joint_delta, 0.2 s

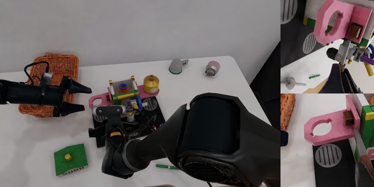R joints 65 135 -70 78 -49 -30, 340 47 132, 83 10 -55, 7 -99 -8, 12. L joints 4 128 -68 -79 62 39, 398 134 171, 14 -85 -50, 29 -45 84, 66. Camera 8 -5 695, 60 -7 -80, -11 -99 0

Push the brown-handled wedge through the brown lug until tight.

R498503494501497500488 L500498500500500502499
